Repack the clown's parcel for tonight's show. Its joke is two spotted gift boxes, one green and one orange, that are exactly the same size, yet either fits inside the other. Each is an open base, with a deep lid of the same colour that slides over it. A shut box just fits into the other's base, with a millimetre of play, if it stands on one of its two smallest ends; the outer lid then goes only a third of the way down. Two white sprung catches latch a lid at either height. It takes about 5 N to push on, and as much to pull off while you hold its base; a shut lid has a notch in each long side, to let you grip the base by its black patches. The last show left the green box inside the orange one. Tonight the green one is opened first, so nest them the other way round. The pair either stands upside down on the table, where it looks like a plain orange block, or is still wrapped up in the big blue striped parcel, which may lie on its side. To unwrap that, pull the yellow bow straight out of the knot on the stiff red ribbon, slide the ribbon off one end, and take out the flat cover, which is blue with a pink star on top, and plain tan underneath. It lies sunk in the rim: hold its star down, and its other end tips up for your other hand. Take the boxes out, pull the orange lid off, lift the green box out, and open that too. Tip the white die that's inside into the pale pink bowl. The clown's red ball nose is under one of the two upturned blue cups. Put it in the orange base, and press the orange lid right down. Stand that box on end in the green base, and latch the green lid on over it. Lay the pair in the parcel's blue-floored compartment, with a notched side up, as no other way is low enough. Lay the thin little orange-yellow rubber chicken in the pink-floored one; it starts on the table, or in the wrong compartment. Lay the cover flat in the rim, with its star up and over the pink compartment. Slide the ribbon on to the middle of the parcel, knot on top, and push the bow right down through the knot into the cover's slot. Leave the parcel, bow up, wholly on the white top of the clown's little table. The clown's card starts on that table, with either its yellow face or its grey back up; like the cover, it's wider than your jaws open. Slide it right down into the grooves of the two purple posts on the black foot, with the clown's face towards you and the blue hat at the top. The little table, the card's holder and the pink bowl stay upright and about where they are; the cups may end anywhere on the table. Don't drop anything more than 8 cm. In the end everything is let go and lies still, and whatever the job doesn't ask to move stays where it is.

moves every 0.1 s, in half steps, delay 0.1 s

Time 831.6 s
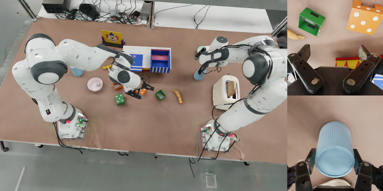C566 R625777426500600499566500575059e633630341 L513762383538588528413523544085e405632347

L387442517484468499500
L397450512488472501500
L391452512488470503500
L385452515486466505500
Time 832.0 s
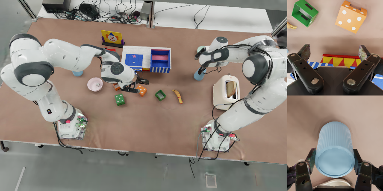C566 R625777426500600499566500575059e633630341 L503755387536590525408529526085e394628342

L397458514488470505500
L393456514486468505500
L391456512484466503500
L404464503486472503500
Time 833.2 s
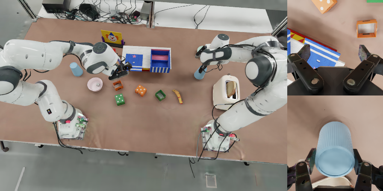C566 R625770427500600499565501576059e635629337 L472742399523595518408528471085e369625331

R527408514502506498490 L404472505486462503500
R546432529504506498490 L404474505488464503500
R561456541504506498490 L406474503488464503500
R576474552502504496490 L408476503488464503500
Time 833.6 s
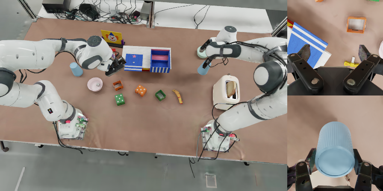C566 R629756429499600500565501576059e639626329 L462738403519597516415525454085e363626328

R563492543 L425480496490472503500
R562514549 L425482496490472503500
R562536555 L423482496490470503500
R569554563 L418482500490466503500
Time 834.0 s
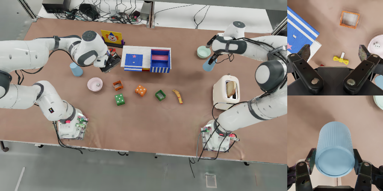C566 R638752434499600501566500575059e640627329 L454736406516598514422521441085e360627325

R557552558 L430482497492472503500
R546570557500502498490 L424480500492468503500
R538584555 L418480500490464505500
R532584550 L418482500490464505500
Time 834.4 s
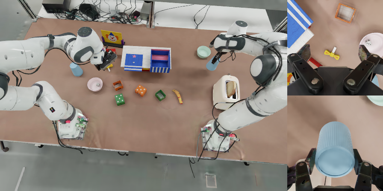C566 R647757439500600500566500575059e639629337 L446735409513598512432518429085e358628322

R523592540 L408482507488460505500
R515596533 L401480512488454505500
R506578528 L418482506490462505500
R502566524 L414482508490460507500
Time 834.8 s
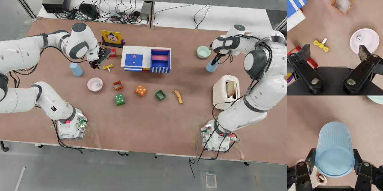C566 R650768442500600500566500575059e637632346 L435735412510599508447512416085e357628320

R500552522 L411484511491456509500
R500538522 L424486506493464509500
R502530520 L420486508493464509500
R501524518 L420488508493464511500
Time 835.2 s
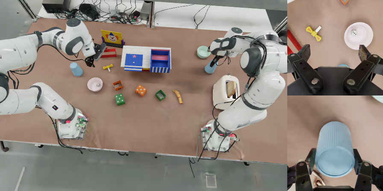C566 R650773442501600499566500575059e635634350 L425734416507600505463508407085e358628318

R501522518 L420490508493464511500
R499520518 L436490505497474510500
R499520518 L442492504497478510500
R499520518 L448494502497480510500
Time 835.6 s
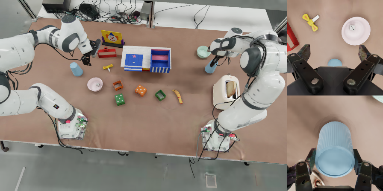C566 R651773442501600499566500575059e635634351 L418734418506600503478504403085e359628317

R499522516 L446494502497482512500
R499522516 L448494504497484512500
R501520514 L450494504497486512500
R501518512 L454494503497486512500
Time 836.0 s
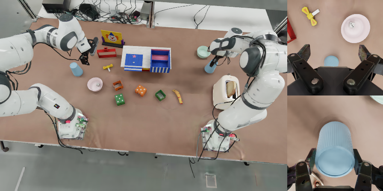C566 R650774443500600500566500575059e635635351 L414734419505600502485503401085e359628316

R501514512 L454496503497486512500
R501514512 L456496503497486512500
R501514512 L460498503497490512500
R501514512 L464498501497492512500
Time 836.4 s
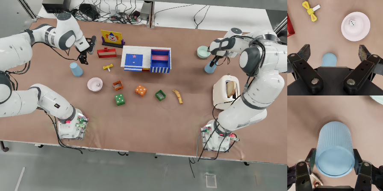C566 R650774443500600500566500575059e635635351 L411733420505600501491502400085e359628316

R501514510 L470498498497496512500
R501514510 L472500498497496512500
R501514510 L474500498497496512500
R501512508 L474500498497498512500
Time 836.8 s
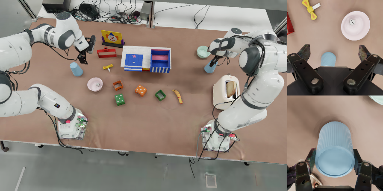C566 R650775444500600500566500575059e635635352 L410733420505600501493501400085e359628316

R501510508 L474498500497498512500
R501508508 L474498500499498512500
R498508506 L474498500499498512500
R498508506 L474500498499498512500
R500508506 L474500498499498510500
R500508506 L474500498499498510500
R500508506 L474500498499498510500
R500508506 L474500498499498510500
R500508506 L476500498499498510500
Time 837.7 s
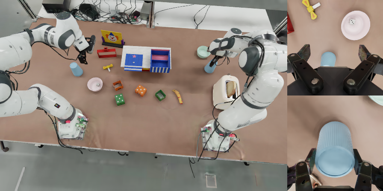C566 R650775444500600500566499575059e635635352 L410733420504600501493501400085e360628316

R500508506 L480498498499498510500
R500506504 L488498497499498508500
R500504502 L492496499498498506500
L494498498
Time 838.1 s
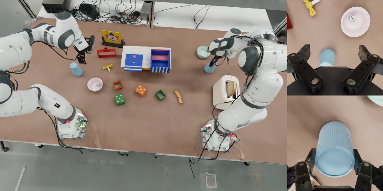C566 R651776444501600501566499575059e635636353 L408733420502600500493500400085e360628316

L494498498
L494498498
L494498498
L494498498
L494498498
L496498500
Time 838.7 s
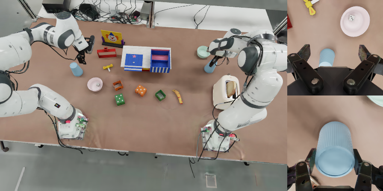C566 R651776445501600501566499575059e635636354 L407733420501600500494500400085e360628316

hold
hold
hold
hold
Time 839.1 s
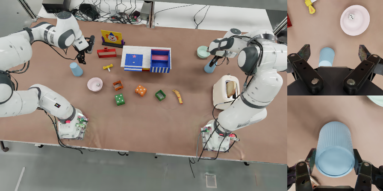C566 R651776445501600501566499575059e635636354 L407733420500600500494500400085e360628316

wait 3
R498498500502500500526
R498498500502500500526
R498498498500500500526
R498498496500500500520
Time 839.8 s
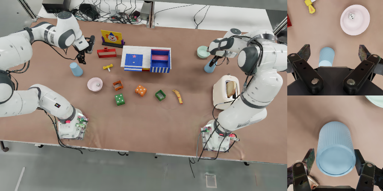C566 R651776445501600501566499575072e635636354 L407733420499600500494500400085e361628316

R498500494500500500507
R498500494
R498500494
R498500494
R498500494
R498500494
R498500494
R498500494
R500500494
R500498496
R498470496
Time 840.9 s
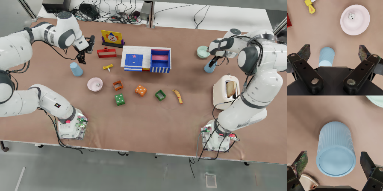C566 R651776445501600501566499575085e635636353 L407733420499600500494500400085e361628316

R498440496
R476432476500504500500
R458432453498510500500
R458448445496512498500
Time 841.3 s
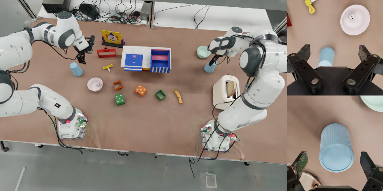C566 R648771445499600503566498575085e635634350 L407733420499600500494500400085e361628316

R449470432496514498500
R446488426496514496500
R444500422496516494500
R461502441498512494500
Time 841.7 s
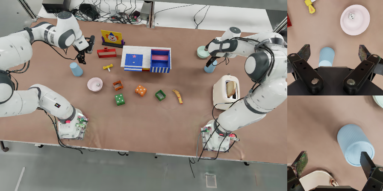C566 R639767437498600501571500571085e636630341 L407733420499600500494500400085e361628316

R458502445500514496500
R454500445502514496500
R445502440502516496500
R458498453502512496500
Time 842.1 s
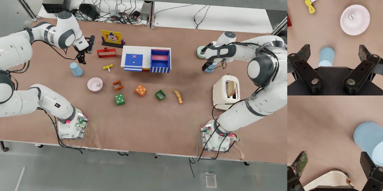C566 R631769429498600500575501567085e636628337 L407733420499600500494500400085e361628316

R454496449502514496500
R452496447502514496500
R443498440502516496500
R456498453502512496500
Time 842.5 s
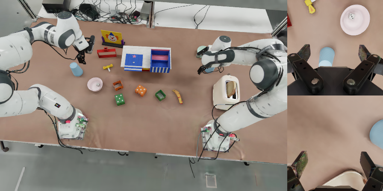C566 R623770421499600500578501562085e636627332 L407733420499600500494500400085e361628316

R454498451502514496500
R454498449502514496500
R444498444502516496500
R459496457502512496500
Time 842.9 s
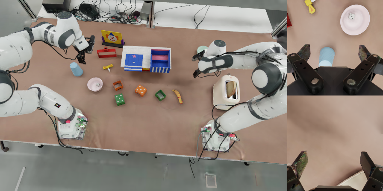C566 R614771413499600499582502558085e636627329 L407733420499600500494500400085e361628316

R454496453504514496500
R452498451504514496500
R442500444504516496500
R457496457504512498500
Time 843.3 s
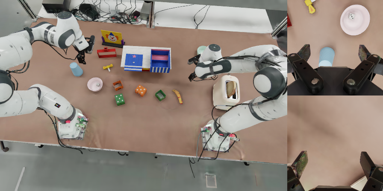C566 R606773406499600499585501553085e635626326 L407733420499600500494500400085e361628316

R454496455504512498500
R452496453504514498500
R440498444502518498500
R453496457502514498500
